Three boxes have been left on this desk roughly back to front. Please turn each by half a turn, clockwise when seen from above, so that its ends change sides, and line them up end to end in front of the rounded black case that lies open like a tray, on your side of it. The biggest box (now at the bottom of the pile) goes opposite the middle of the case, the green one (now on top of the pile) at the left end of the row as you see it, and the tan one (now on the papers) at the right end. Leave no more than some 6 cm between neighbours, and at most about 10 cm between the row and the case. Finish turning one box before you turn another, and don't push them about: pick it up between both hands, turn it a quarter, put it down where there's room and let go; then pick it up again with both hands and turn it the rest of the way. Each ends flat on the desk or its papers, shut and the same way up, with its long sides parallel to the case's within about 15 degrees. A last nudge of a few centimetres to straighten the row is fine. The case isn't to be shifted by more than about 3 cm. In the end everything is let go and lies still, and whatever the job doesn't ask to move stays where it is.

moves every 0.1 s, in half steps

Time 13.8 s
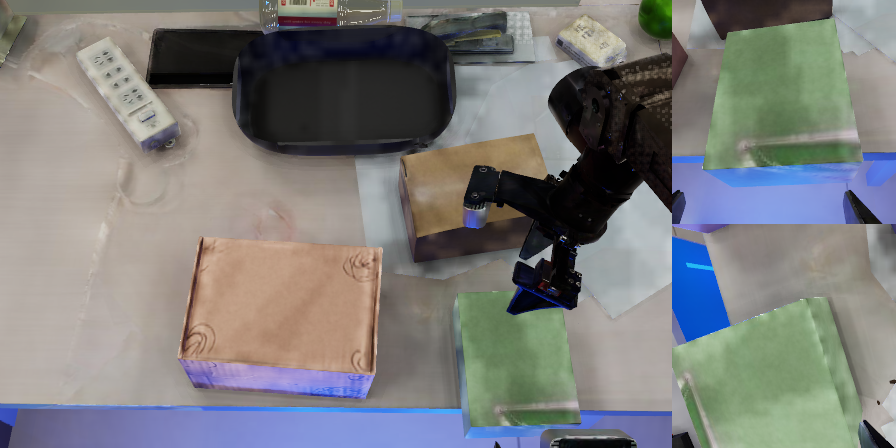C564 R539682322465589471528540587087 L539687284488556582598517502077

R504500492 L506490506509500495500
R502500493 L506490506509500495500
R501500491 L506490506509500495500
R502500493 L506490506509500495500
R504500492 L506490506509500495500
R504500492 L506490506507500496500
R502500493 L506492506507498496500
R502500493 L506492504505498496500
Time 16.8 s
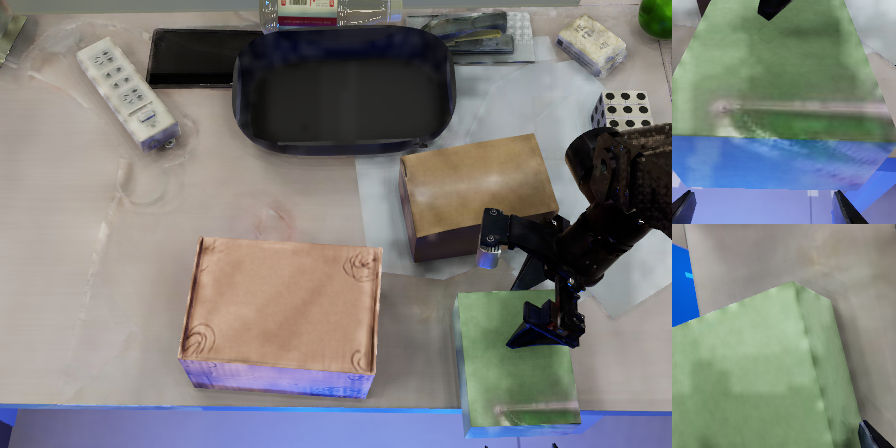C564 R540700318452583470519543588087 L537704287498543590600498504067

R486514460494500502500 L491510541502500506500
R493496435480500498500 L488492551506496506500
R502490406460502495500 L485480554510492503500
R501472403454502497500 L483462555511490502500
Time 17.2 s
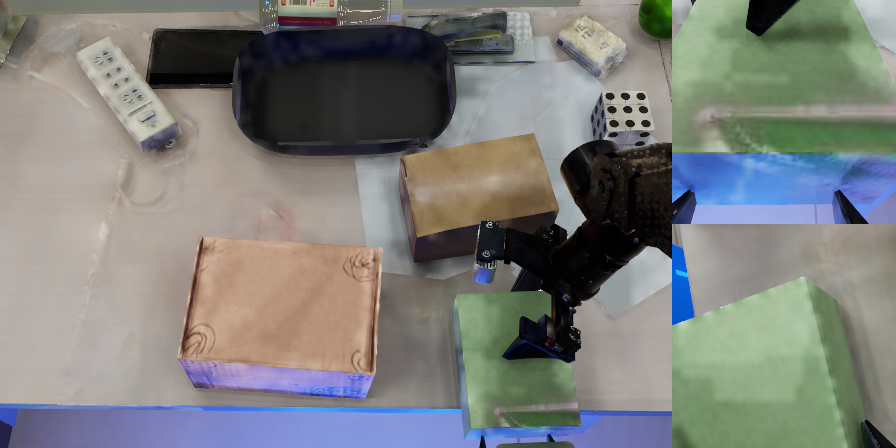C564 R539701317453584474519539590088 L537706289498543590600500502067

R499456405453502497500 L480444558513490500500
R492424410452506502500 L473408558515494499500
R487400413453510503500 L468378560516496499500
R479380425453520503500 L456362568516506497500
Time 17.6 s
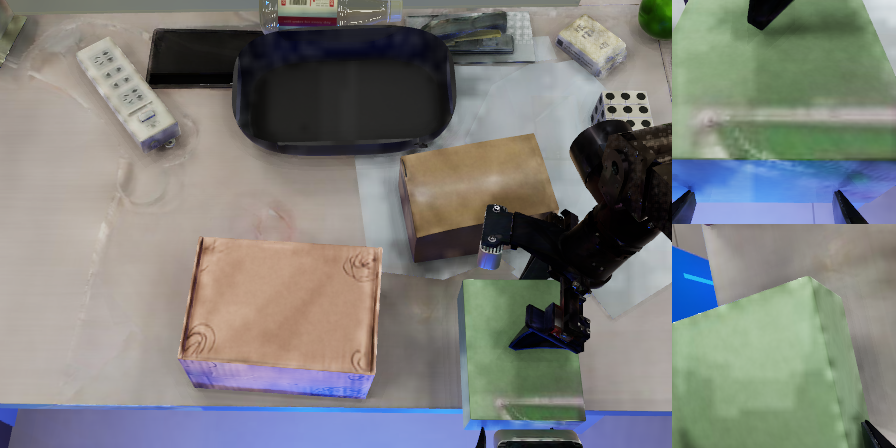C564 R540689317454585475523538590088 L535696290503546589600500496067

R472374436453528505500 L445358574513514495500
R466388448453532510500 L444366591510522492500
R459402459451534512500 L447382598508524493500
R452418472451534517500 L451396610510526492500
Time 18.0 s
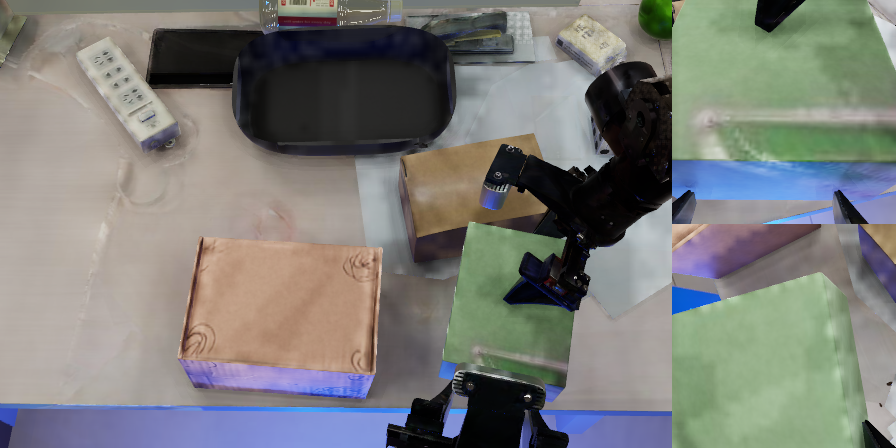C564 R538673324452586485540537584088 L527679298523551583596498474067

R447424476451532519500 L454400613511526490500
R439432483453530522500 L456404619513528487500
R432436487454528526500 L460402619514530487500
R423442490455526528500 L461408621515532489500
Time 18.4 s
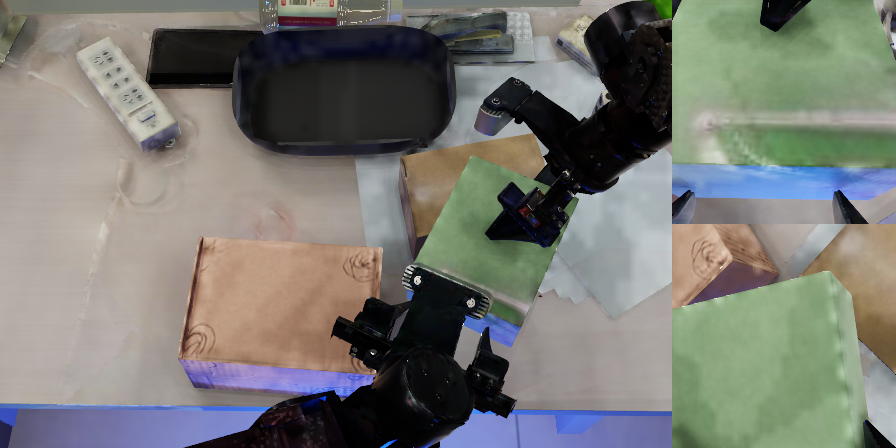C564 R535666336450586493557539573088 L518671314541555573587498451067

R413444494458522531500 L461408621517534488500
R403448495460520533500 L461414621520536489500
R395450496463518534500 L463416616520538491500
R384452495465516535500 L462424610521540493500
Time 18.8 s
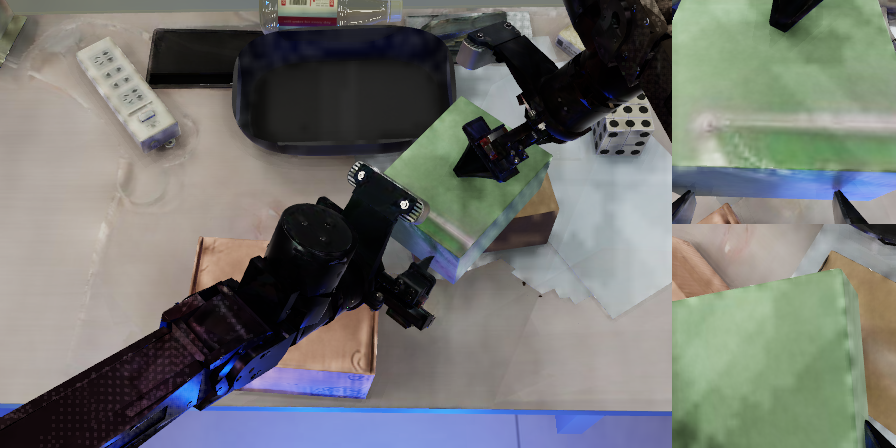C564 R529662349448585502569541560088 L506667332555558560574498433067

R375456494466514537500 L462432606519544494500
R363460490469510538500 L460444598518546496500
R354462486471508539500 L457452591518548496500
R339466481473504539500 L451462578518548496500
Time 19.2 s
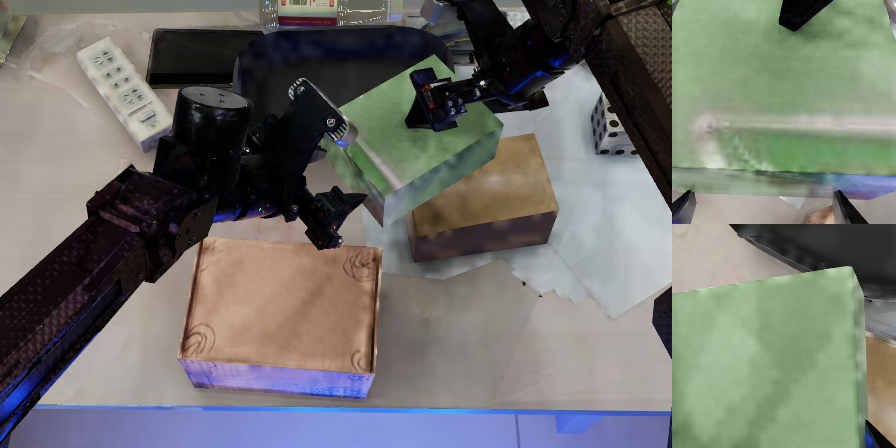C564 R517662361448585511578542546088 L491666350565562544558498418067

R327470476476504540500 L445472569516552497500
R313474466478502541500 L440484554511554496500
R304476459480500541500 L440492540508554493500
R297478449483498542500 L443498517507552489500
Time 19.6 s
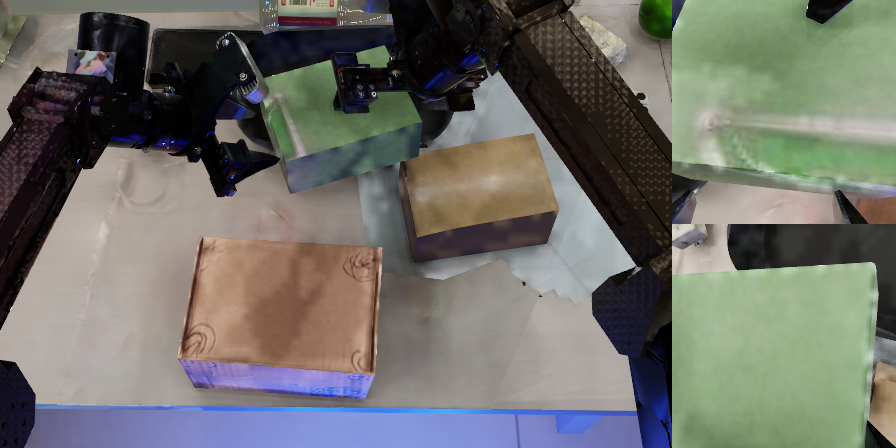C564 R498666366449584517584544531088 L469670363566568530540501408067

R295480443487496542500 L451502500503552484500
R296484441491496543500 L461504484500550477500
R298484440496494544500 L468504475499546471500
R305492437500494542500 L476506468497542467500
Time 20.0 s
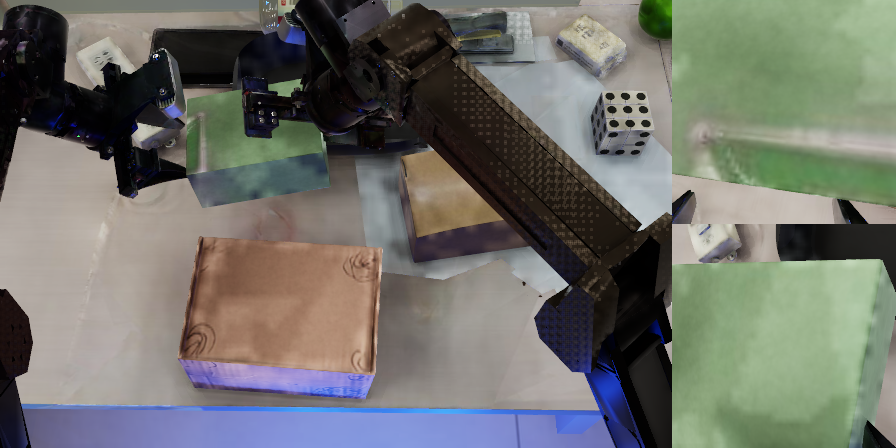C564 R475672362448583521585549520088 L445681364564576514522500402066

R312500437501494540500 L484508465498536463500
R325506439501494540500 L495514466498530463500
R335512438501494540500 L502520470500522462500
R355512446502490537500 L523522475500518462500
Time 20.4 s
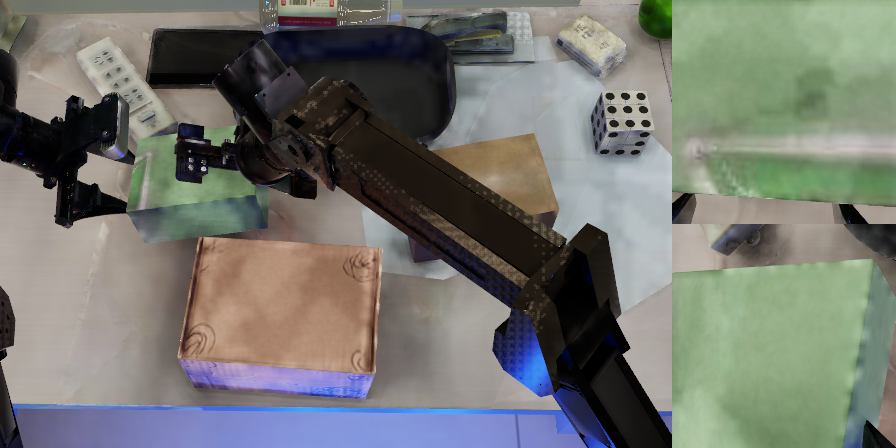C564 R458685356448582525585550513088 L429694359564577504509498400066

R370508453505488539500 L536520481500514462500
R390498463505486539500 L557514487500510462500
R401488470507484538500 L567506492500506462500
R409476476507482538500 L575492496500502462500
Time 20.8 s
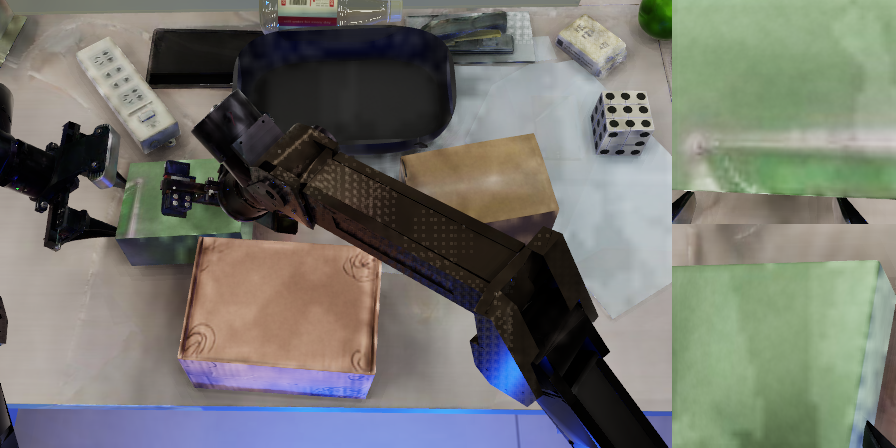C564 R454697352449583524586550509088 L424704357564577501504498400066

R411466480508482537500 L575492498498502463500
R429466484507486532500 L563488498497500467500
R446470489505490526500 L552486497499500471500
R480486498503496516500 L525490498499498479500
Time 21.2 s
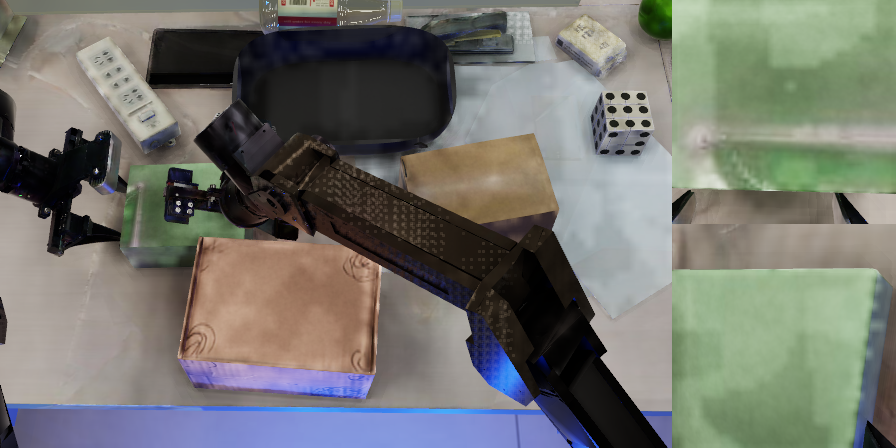C564 R454699352449582525586550509088 L424706357566575501504498400066

R513502506501502504500 L497496499500498487500
R530492502 L480486498498498488500
R544480500 L468474494499500490500
R527468510506502504500 L480472490498500488500
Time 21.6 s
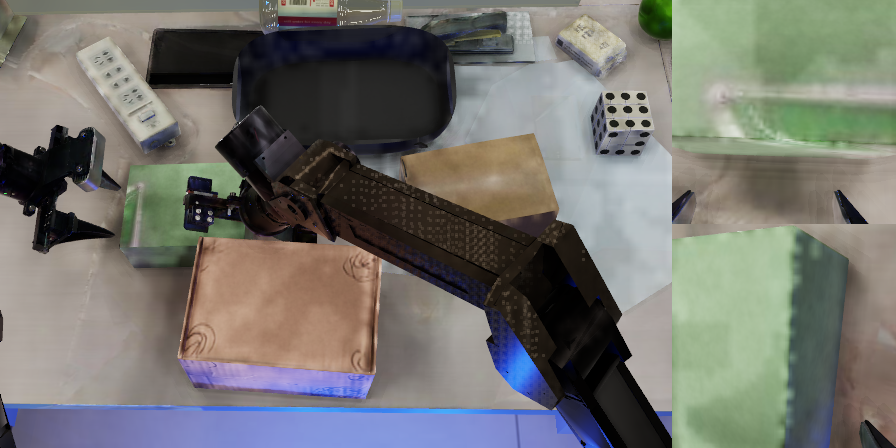C564 R460700350450583522586550507088 L419705358567575502505499400066

R505472515508500506500 L499482490497500491500
R497486510506500504500 L512490492497500491500
R496490508506500504500 L517490494497500491500
R495488510506500504500 L515490495497500491500
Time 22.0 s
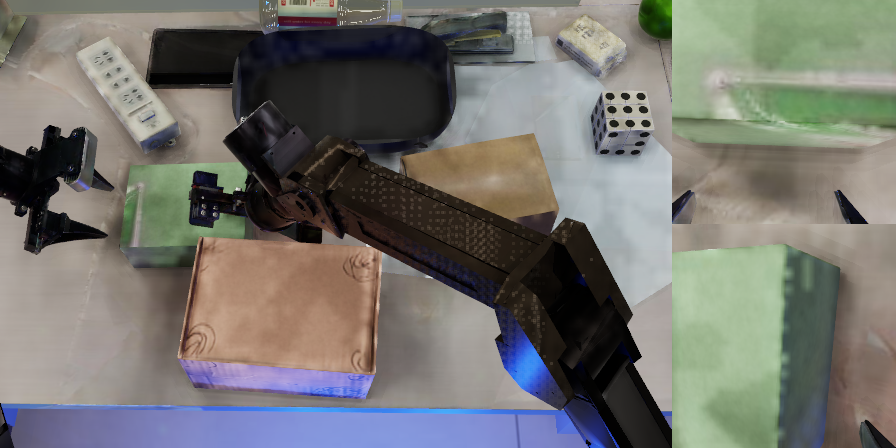C564 R460699350449583523586551507088 L418705357567574502504498400066

R494484513506500504500 L513490494497500491500
R496484512506500504500 L513490494497500491500
R496486512506502504500 L511490494499500490500
R498488511505502502500 L511490494499500492500
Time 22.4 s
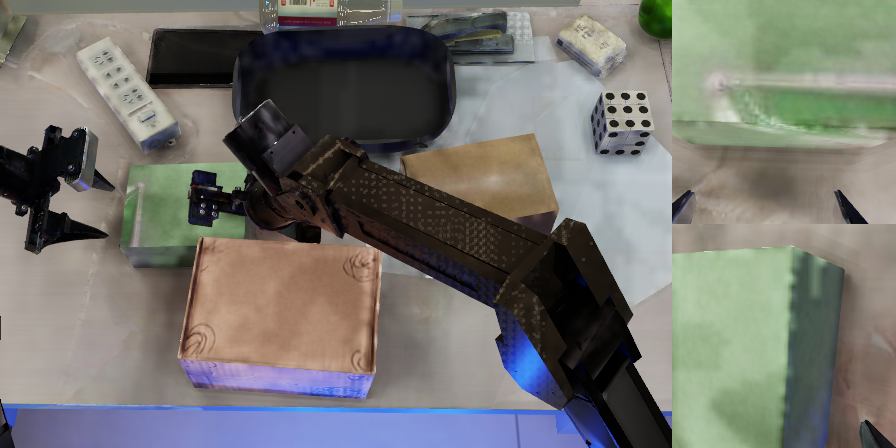C564 R460699350449583523586551508088 L419705357567574501504498400066

R498488511505502502500 L511490496499498492500
R498488511505502502500 L511488496499498492500
R498488511505502502500 L510484499499498492500
R498488511505502502500 L510482499499500492500
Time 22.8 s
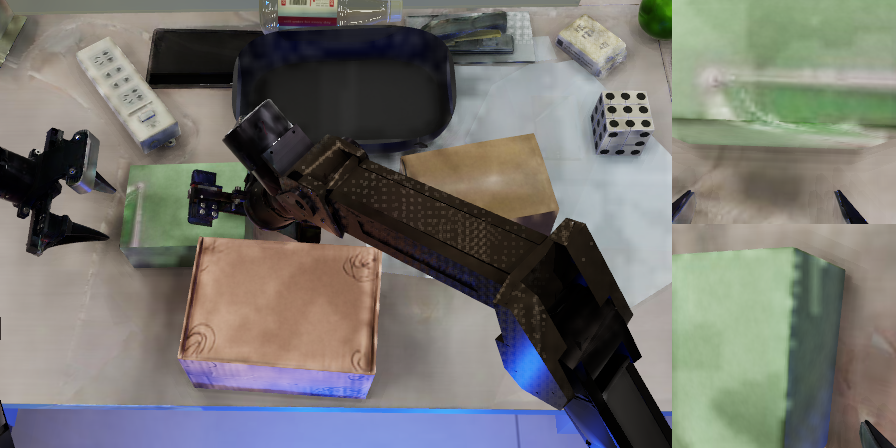C564 R460699351449583523586551508088 L419705357567574501504498400066

R497488510505502502500 L511482496499500492500
R497490510 L513488494497500491500
R498492507 L513490494497498491500
R499494504 L513490494497498491500
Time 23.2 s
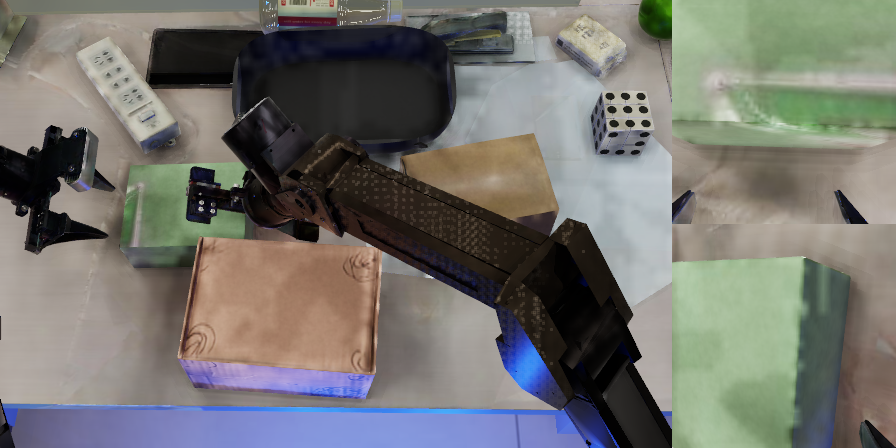C564 R460698351448582524585552508088 L419705357567574501504498400066

R499496504 L511490494499498492500
R499496504 L511486496499500492500
R499496504 L510482499501500491500
R499496504 L509482497499498492500
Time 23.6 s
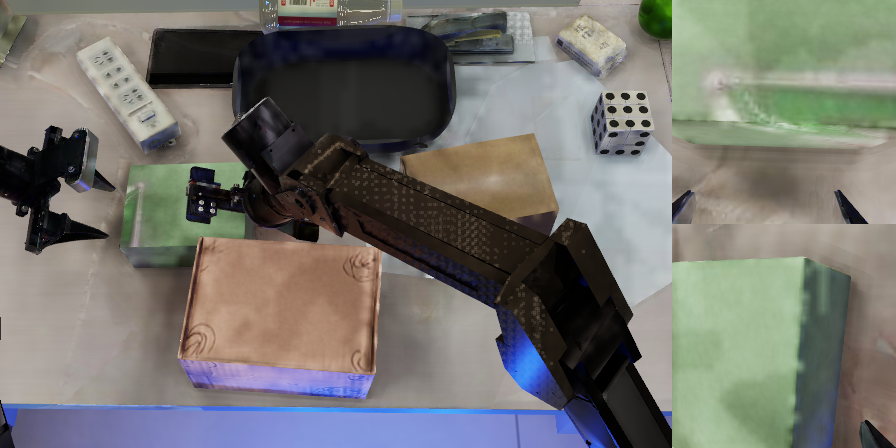C564 R460698351448582524585552508088 L419705357567574501504498400066

R501498504 L511488494497498491500
R501496504 L511488496499498492500
R499496504 L511486496499500492500
L509486497499500492500
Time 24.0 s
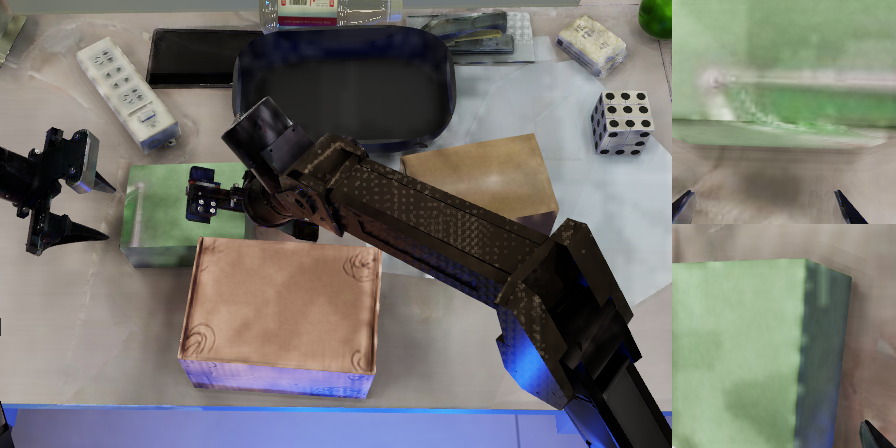C564 R460698351448582524585552508088 L419705357567574501504498400066

R501498504 L511484496499498492500
L513488494497498491500
L511486496499498492500
L510484499499500492500
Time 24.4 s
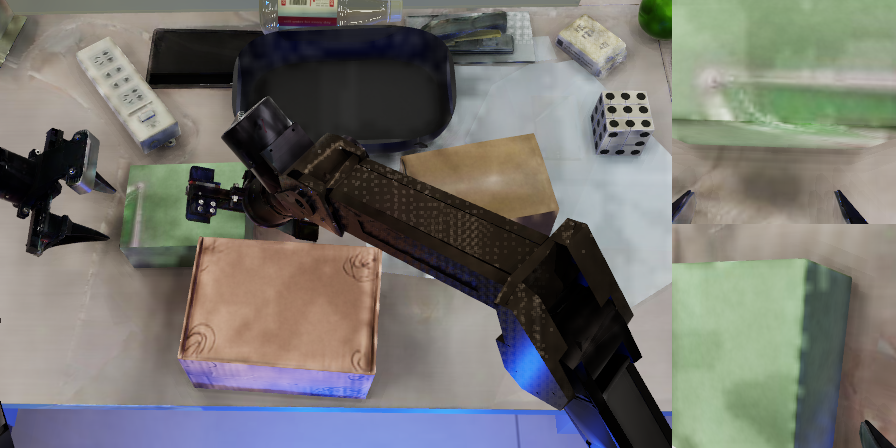C564 R459697351448582524585552508088 L419705357567574501504498400066

L510484499499500492500
L511486494499500490500
L512490492497498491500
L513490494497498491500
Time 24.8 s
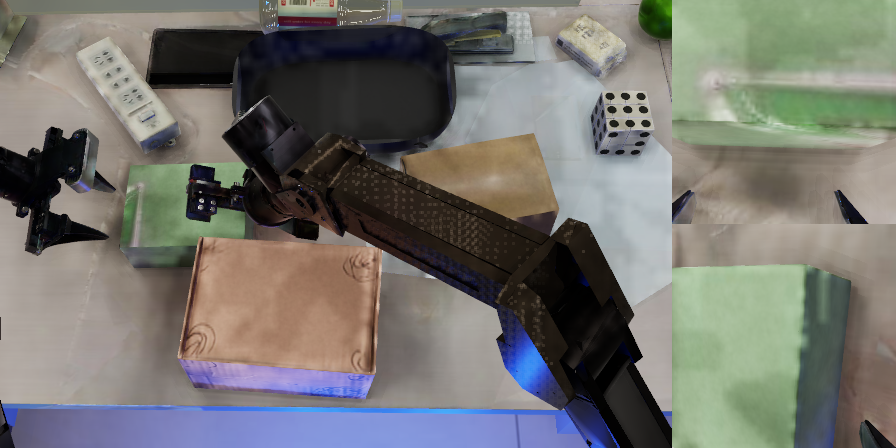C564 R460697352448582525585552508088 L419705357567574501504498400066

L511488496499498492500
L510486499499500492500
L510484499499500492500
L511486496499498492500
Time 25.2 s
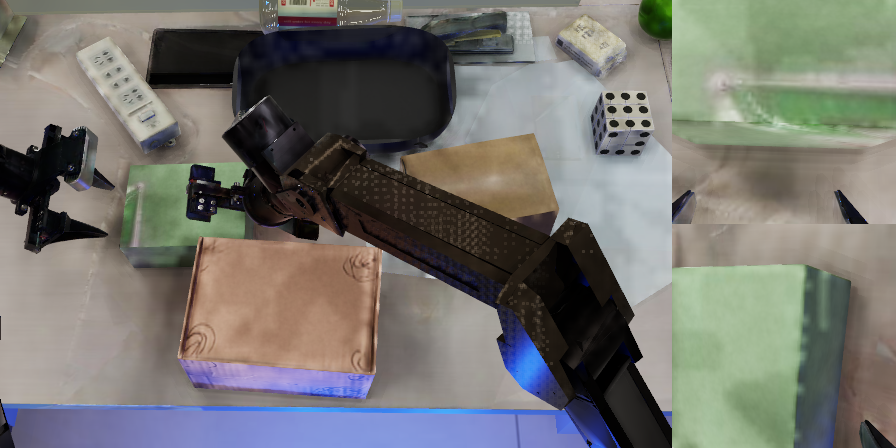C564 R460697352448582525585552508088 L419705357567574501504498400066

L512490492497498491500
L511486496499498492500
L510482499499500492500
L510482499499500492500
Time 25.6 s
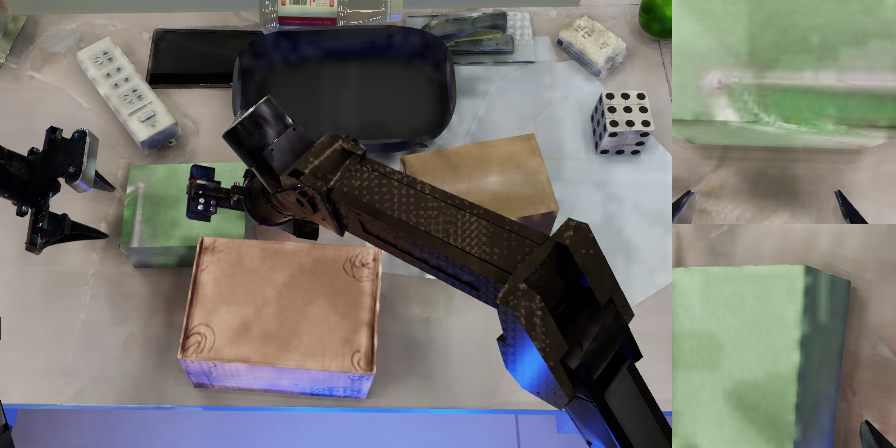C564 R460697352448582525585552508088 L418705357567574501504498400066

L511486494499498492500
L512492492497498491500
L511486496499498492500
L510482499501500491500
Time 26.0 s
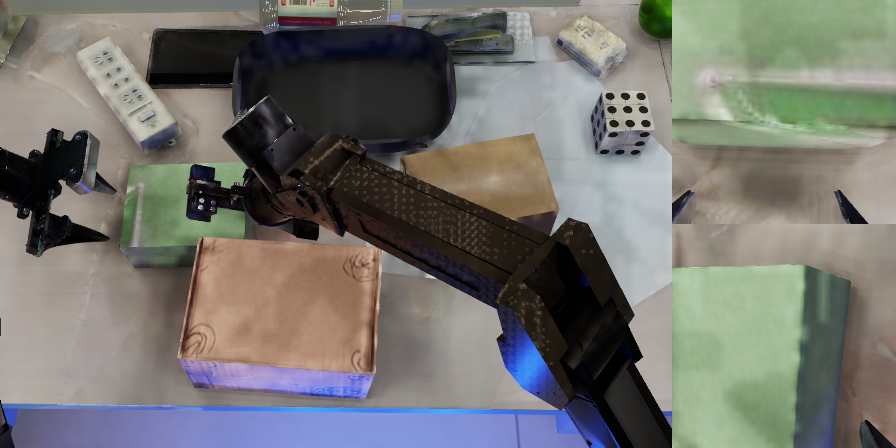C564 R460697352448582525585552508088 L419706357567574501504497400066

L510482499499500492500
L510482499499498492500
L511490494497498491500
L511492494497498491500
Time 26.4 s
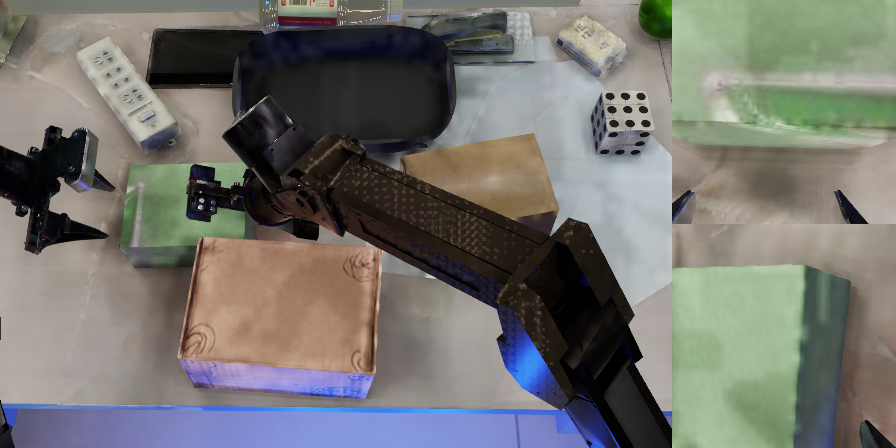C564 R460697352448582525585552508088 L419705357567574501504498400066

L511490496499498492500
L511490496499498492500
L511486496499500492500
L510480499499500492500
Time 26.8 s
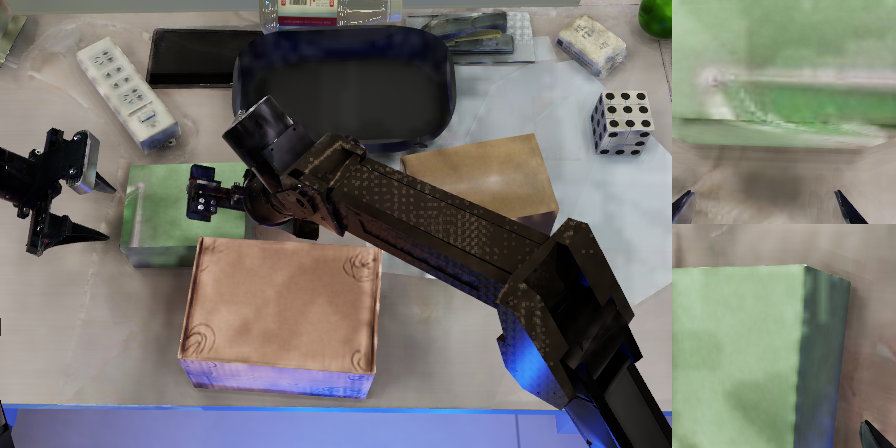C564 R460697352448582525585552508088 L419705357567574501504498400066

L511482496499500492500
L513488494497498491500
L513492494497498491500
L511488496499498492500
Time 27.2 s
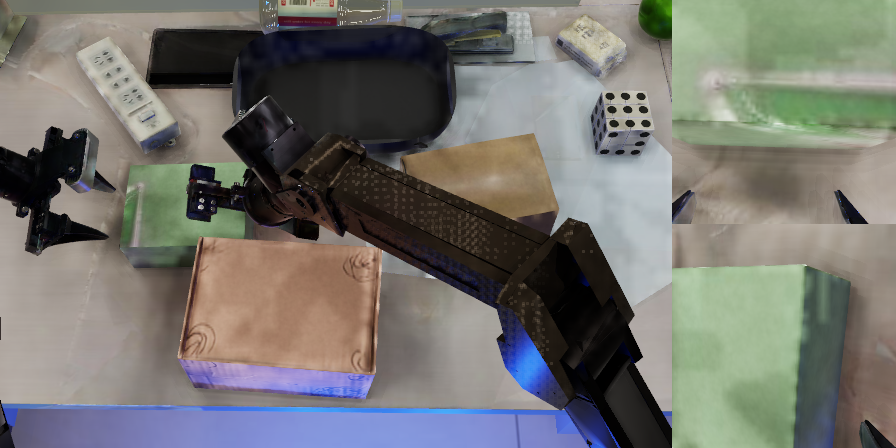C564 R460697352448582525585552508088 L419705357567574501504498400066

L511486496499500492500
L510484499499500492500
L511484496499498492500
L513490494497498491500
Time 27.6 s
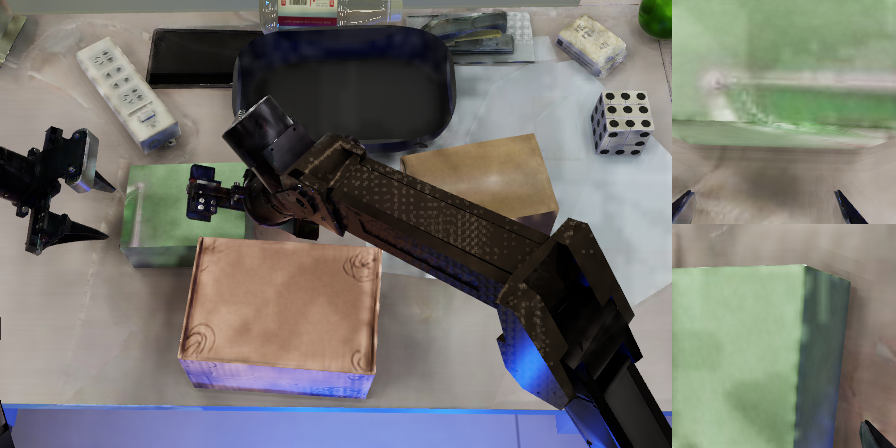C564 R460697352448582525585552508088 L419705357567574501504498400066

L511488496499498492500
L510482499499500492500
L510484499499500492500
L511486494499498490500
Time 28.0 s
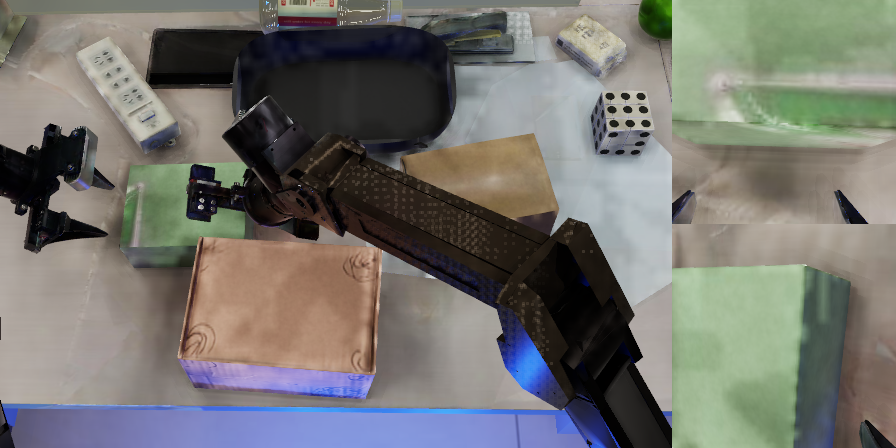C564 R460697352448582525585552508088 L419705357567574501504498400066

L512492492497498491500
L511488496499498492500
L510482499499498492500
L510482499499500492500
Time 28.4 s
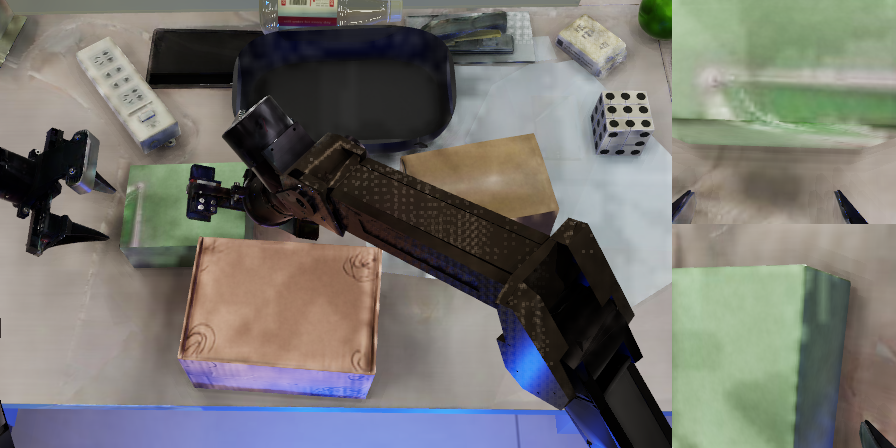C564 R460697352448582525585552508088 L419705357567574501504498400066

L511482496499500492500
L513490494497498491500
L513490494497498491500
L511488496499498492500
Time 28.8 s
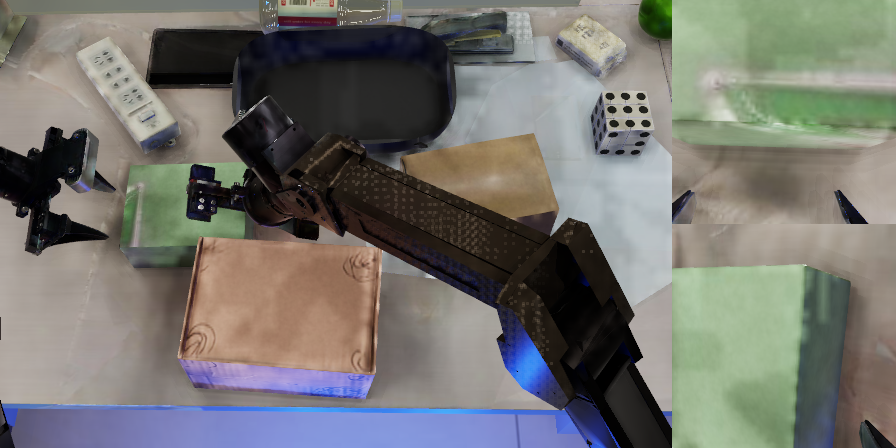C564 R460697352448582525585552508088 L419705357567574501504498400066

L511486496499500492500
L510484499499500492500
L512484498499498492500
L513490494497498491500
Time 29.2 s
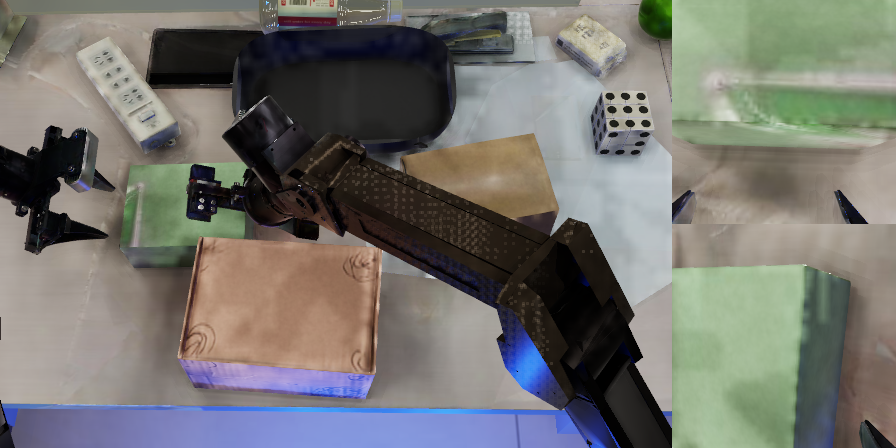C564 R460697352448582525585552508088 L419705357567574501504498400066

L511490494499500490500
L509486497499500492500
L511486496499498492500
L511488496497498491500
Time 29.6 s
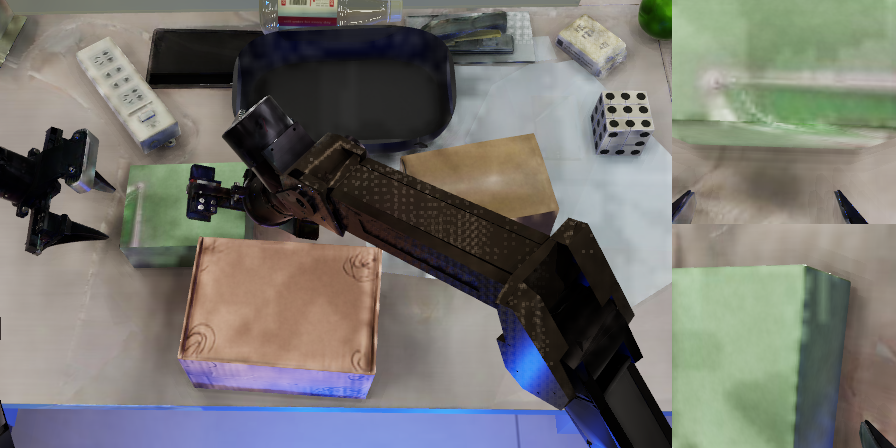C564 R460697352448582525585552508088 L419705357567574501504498400066

L511488496499498492500
L511486496499498492500
L511486496499500492500
L510482499499500492500
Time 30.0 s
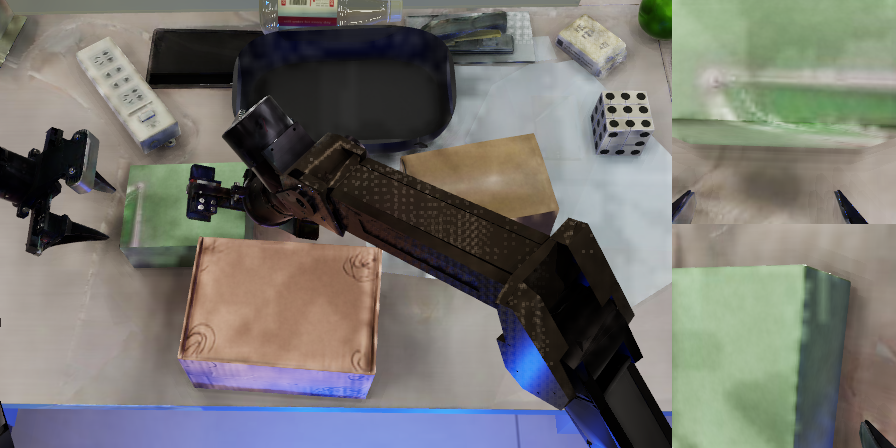C564 R460697352448582525585552508088 L419705357567574501504498400066

L511484496499498492500
L513490494497498491500
L511488496499498490500
L510484499499500492500
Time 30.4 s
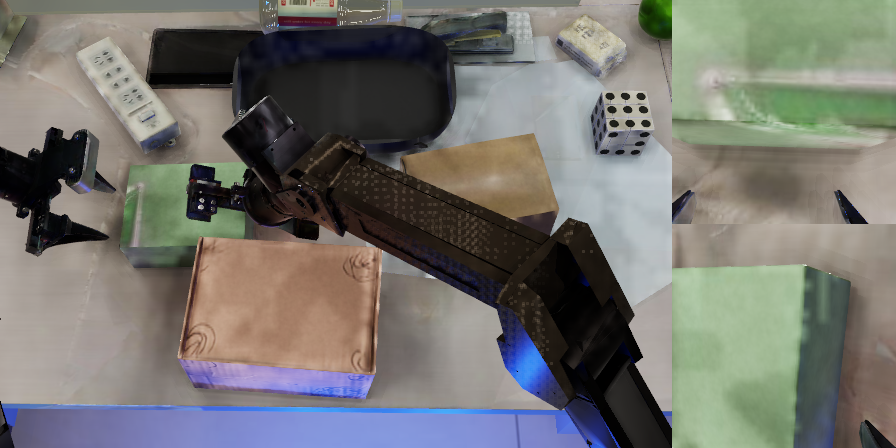C564 R460697352448582525585552508088 L419705357567574501504498400066

L511484496499500492500
L511488494497498491500
L513490494497498491500
L511488496497498491500
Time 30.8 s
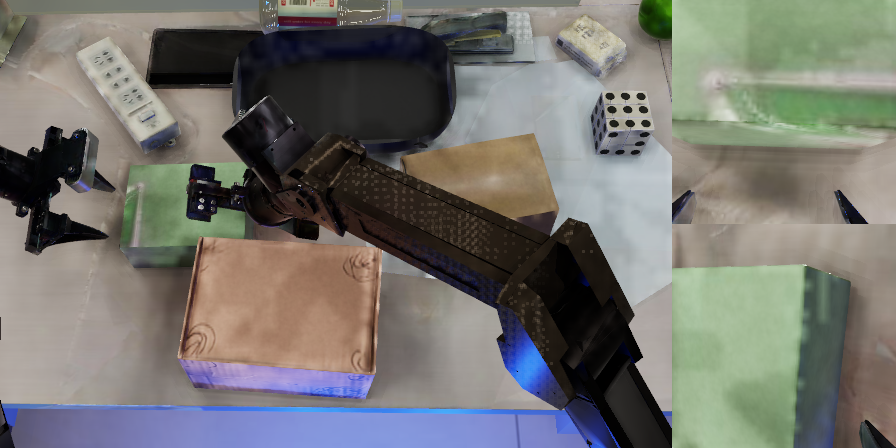C564 R460697352448582525585552508088 L419705357567574501504498400066

L511488496499498492500
L511488494499500492500
R528486507508486497488 L507458489501486491522
R556474515514472493488 L502428482506472492522
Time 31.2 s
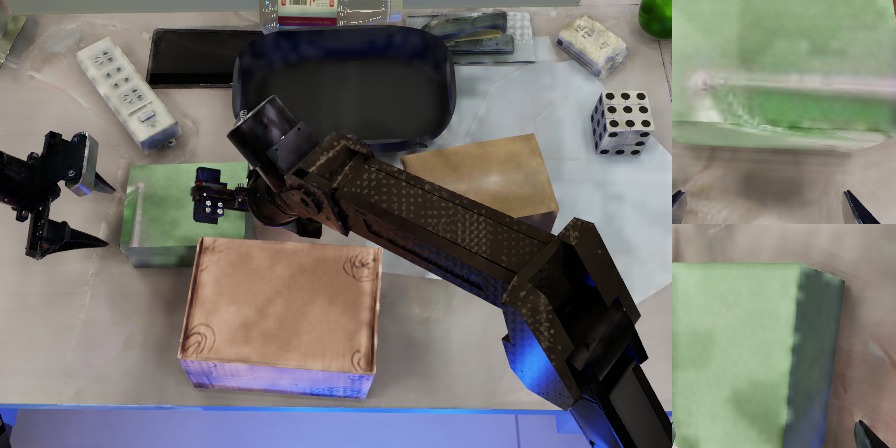C564 R463696352448582524585551513080 L419703355567574503508497400081

R591458526525454492493 L521400487504456492512
R615454526532442489500 L544392491499448490500
R629458519537434490500 L591406494485446486500
R634462514540430488500 L628420497477446482500
